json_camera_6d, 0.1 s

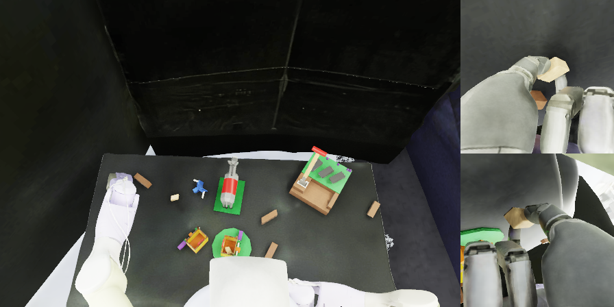R 65 481 1161, -50 54 68, 36 84 -40, 15, tips -36 -92 190, -36 -114 192, -18 -81 94, 4 -77 91, 19 -89 78. L -438 151 1349, -28 48 83, -41 -84 35, 15, tips -40 89 191, -38 113 191, -19 77 97, 5 76 97, 19 85 80. Camera 1285, 1 -48 -88
{"right": {"position": [0.065, 0.481, 1.161], "rotation": [0.788, -0.046, 0.613, 0.363, 0.840, -0.403], "gripper": 0.015, "thumb": [-0.036, -0.092, 0.190], "index": [-0.036, -0.114, 0.192], "middle": [-0.018, -0.081, 0.094], "ring": [0.004, -0.077, 0.091], "little": [0.019, -0.089, 0.078]}, "left": {"position": [-0.438, 0.151, 1.349], "rotation": [-0.869, 0.245, -0.430, -0.409, -0.845, 0.345], "gripper": 0.015, "thumb": [-0.040, 0.089, 0.191], "index": [-0.038, 0.113, 0.191], "middle": [-0.019, 0.077, 0.097], "ring": [0.005, 0.076, 0.097], "little": [0.019, 0.085, 0.080]}}

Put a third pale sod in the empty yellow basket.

{"right": {"position": [0.065, 0.481, 1.161], "rotation": [0.788, -0.047, 0.613, 0.364, 0.840, -0.403], "gripper": 0.000, "thumb": [-0.037, -0.092, 0.191], "index": [-0.036, -0.114, 0.192], "middle": [-0.018, -0.081, 0.094], "ring": [0.004, -0.077, 0.091], "little": [0.019, -0.089, 0.078]}, "left": {"position": [-0.439, 0.145, 1.336], "rotation": [-0.867, 0.249, -0.432, -0.413, -0.843, 0.344], "gripper": 0.000, "thumb": [-0.040, 0.089, 0.191], "index": [-0.038, 0.113, 0.191], "middle": [-0.019, 0.077, 0.097], "ring": [0.005, 0.076, 0.097], "little": [0.019, 0.085, 0.080]}}
